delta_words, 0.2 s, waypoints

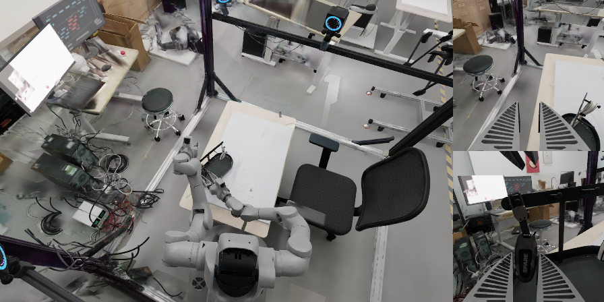R -116 1413 660, -61 24 76, 79 15 59, 42. L -179 1230 782, 8 64 76, 99 0 -11, 35. Camera 1500, 2 86 51, 100 -2 0

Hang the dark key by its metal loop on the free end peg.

R left 3 away 5 tipaway 0 close 5 L right 0 tipaway 0 open 1
